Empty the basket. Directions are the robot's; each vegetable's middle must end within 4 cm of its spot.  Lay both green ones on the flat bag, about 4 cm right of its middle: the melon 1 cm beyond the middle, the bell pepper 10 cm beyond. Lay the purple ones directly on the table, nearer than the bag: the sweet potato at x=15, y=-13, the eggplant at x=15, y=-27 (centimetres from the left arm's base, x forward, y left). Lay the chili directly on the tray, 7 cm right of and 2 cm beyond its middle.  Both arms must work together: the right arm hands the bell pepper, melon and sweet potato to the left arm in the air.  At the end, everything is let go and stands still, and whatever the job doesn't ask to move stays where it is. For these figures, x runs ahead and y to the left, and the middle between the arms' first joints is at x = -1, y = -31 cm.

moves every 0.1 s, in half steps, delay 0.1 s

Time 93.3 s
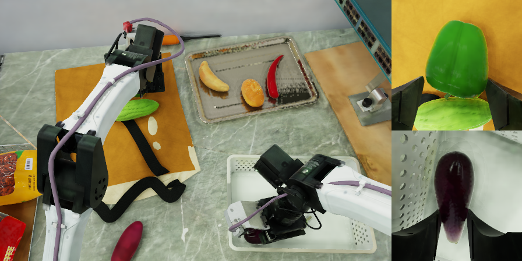C562 R542695290476595479471513595034 L453687382467576556594524524087

R491362512505496504490 L510376429508500497500
R497362503501492503490 L511388421508500497500
R497384490497486497490 L507404409505498498500
R494400483495482496490 L502412398
R476422478495478496490 L499412390
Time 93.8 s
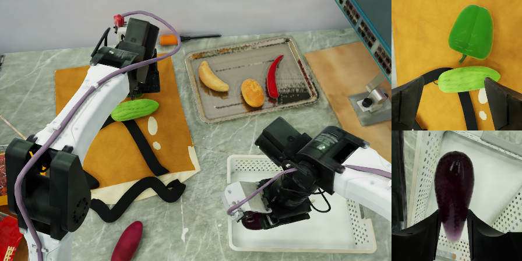C562 R537672293473595483468508594034 L452672369466575557594524524087

R466438476495478496490 L496408387506498496500
R451462477496478494490 L497412396506498496500
R439474479495478496490 L498422405506498496500
R414488478497476497490 L501446436
R393496478498474499490 L504470456
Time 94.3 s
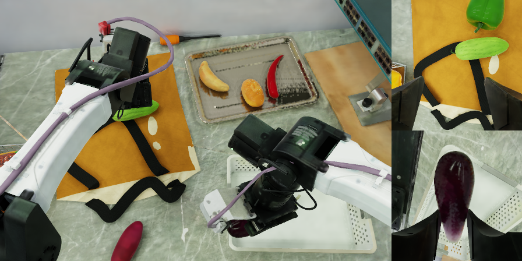C562 R526666289479595477453511588034 L450659353467573559594523525087

R382504479500474500490 L506484472
R383508481501474503490 L505490476
R398510487500478504490 L507488477
R409510491502480505490 L506488479
R421518494502482505490 L508486479
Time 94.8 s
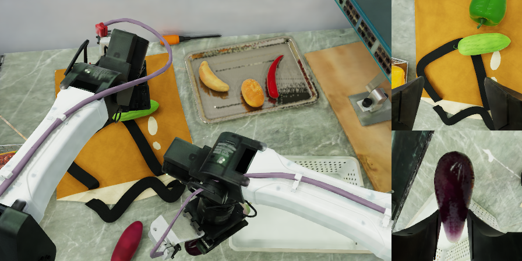C562 R506670285485595472440514578034 L450659352467574559594523525087

R427526496502480507490 L508486479
R439542496502482507490 L508486479
R448554502502482507490 L508486479
R458568503503484510490 L508486479
R466580504503488510490 L507486481
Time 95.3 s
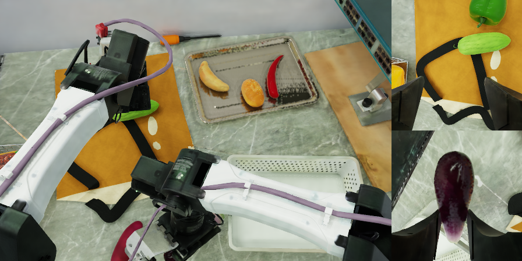C562 R496680283489595471433515572034 L450659351466574559594523525087

R478584502502490507490 L503486486
R481578506502492507490 L498488493
R480558507503494510490 L499494497
R482540508503496510490
R483518506503496510490
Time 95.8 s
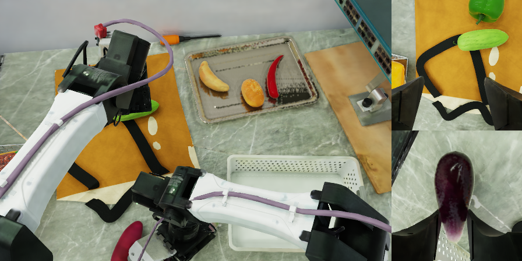C562 R494696282490595470431514570034 L451657349467574559594521526087

R485508505502496507490
R490502503500496504490
R495502502
hold
hold
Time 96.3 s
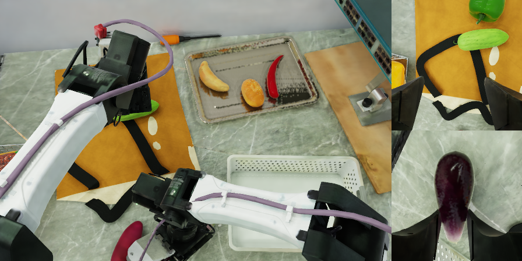C562 R493697283488595471430512570034 L451657349467574559594521526087

hold
hold
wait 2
R497496501
R496496500
R496496499
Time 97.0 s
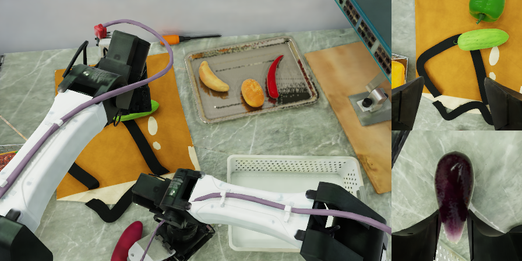C562 R493697283488595471429512569034 L451657349467574559594521526087

R496496499
R498496499
R497496501
R497496501
R496496499
R496496499
R496496499
R498496499
R497496501
R497496501
R498496499
R496496499
R496496499499500502524
R498496499499500502524
R498496499499500502523
R496496499
R496496499
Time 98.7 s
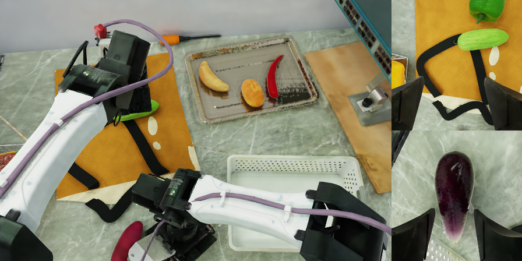C562 R493697283488595471428512569057 L451657349467574559594521526087

R496496499
R498496499
R498496499
R498496499
R496472500
R495446502
R495406502
R500374500
R510358495498500499531
R523350490499500497531
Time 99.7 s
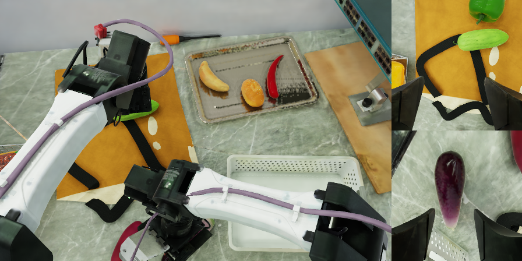C562 R489685284486595472428510569066 L451657349467574559594521526087

R530360488497500497521
R535370486
R535408486
R533440487
R530466488
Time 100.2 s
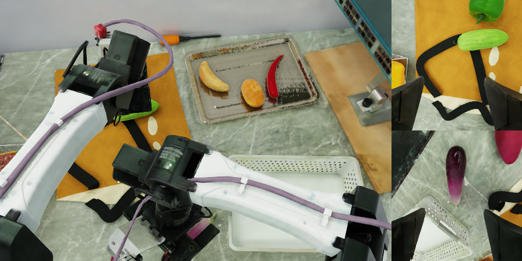C562 R491668284487595471428511568087 L451657349467574559594521526087

R522470493
R514470497
R512470496
R510470497
R510472497
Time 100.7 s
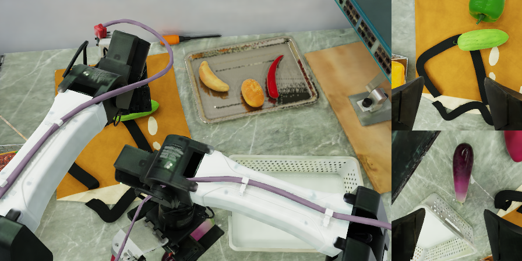C562 R492668283490595470428514568087 L451657349467574559594521526087

R509470499
R509470499
R509472499
R507472498
R509472499
R509472499
R509470499502502505500
R509472499
R507472498
R509472499
R509472499
R509472499
R507472498
R509472499
R507474498
R507478498
R507480498
R507482498
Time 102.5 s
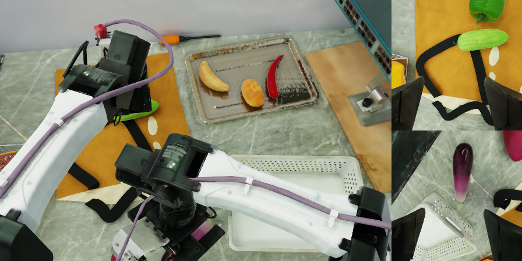C562 R492666283489595471428512568087 L451657349467574559594521526087

R507482498
R507482498
R507482498
R507482498
R507482498
R507486498
R504494500
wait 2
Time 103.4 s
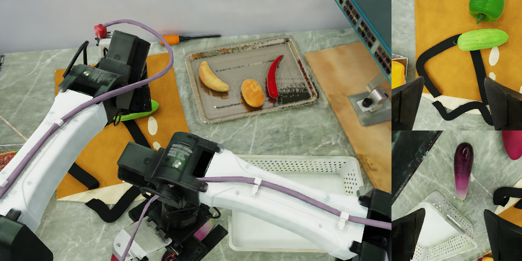C562 R493664283487595471428511568087 L451657349467574559594521526087

hold
hold
hold
hold
hold
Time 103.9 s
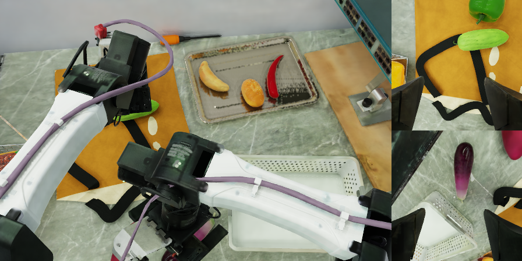C562 R493664283487595471428511568087 L451657349467574559594521526087

done
